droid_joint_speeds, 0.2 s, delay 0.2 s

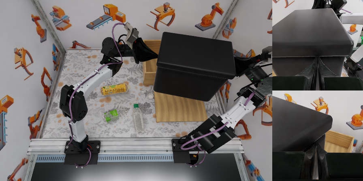R joints -54 71 62 52 -78 43, 294 -424 435, 89 44 13, 45 -89 -1, 0. L joints -33 107 98 43 64 -29, 312 -91 436, -21 -95 25, -98 21 -1, 0. Camera -160 12 962, 49 -2 -87, -2 -100 1

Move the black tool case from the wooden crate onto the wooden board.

[-0.28, -0.31, -0.60, 0.35, -0.13, -0.23, 1.00, -0.13, -0.11, -0.40, 0.03, -0.15, 0.44, 1.00]
